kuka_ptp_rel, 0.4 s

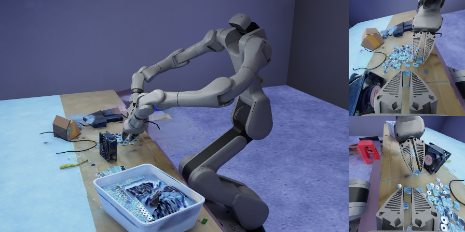R joints -38 -61 -49 -99 27 -21 46, 538 -111 42, 26 65 -72, 96 -27 10, 26. L joints 13 35 70 -76 -20 16 -53, 592 -38 64, 12 -66 -74, -98 2 -18, 25. Camera 969 1685 823, -32 -88 -34, -94 34 0

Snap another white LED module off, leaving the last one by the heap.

R: PTP_REL {A1 -2.34, A2 1.71, A3 2.22, A4 5.45, A5 -1.07, A6 2.96, A7 3.57}
R: GRIP(0.0)
L: PTP_REL {A1 5.26, A2 -4.68, A3 -3.52, A4 6.88, A5 -5.45, A6 1.03, A7 6.45}
L: GRIP(0.0)
